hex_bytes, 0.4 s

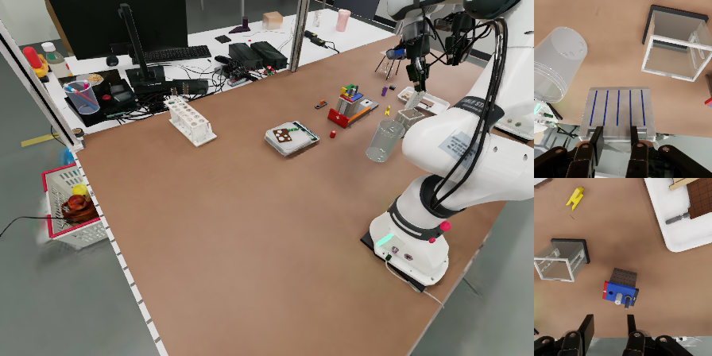R 821 401 1062, 3 88 -47, 91 17 37, 39. L 622 439 885, 25 77 -59, 81 17 56, 32. Camera 672, 6 75 66, 100 -8 0

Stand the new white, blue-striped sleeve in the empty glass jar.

8008008008008008008D8878A1389C7BC8339A4FFF
